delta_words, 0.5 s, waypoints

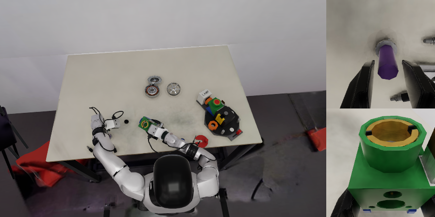R -70 976 447, -74 27 62, 50 -41 76, 63. L -307 997 406, 0 100 1, 34 1 -94, 33. Camera 1049, 0 87 50, 100 0 0

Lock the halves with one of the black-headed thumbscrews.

R right 0 tipaway 0 close 14 L right 8 up 36 near 9 tipaway 3 ccw 2 tipright 4 open 1
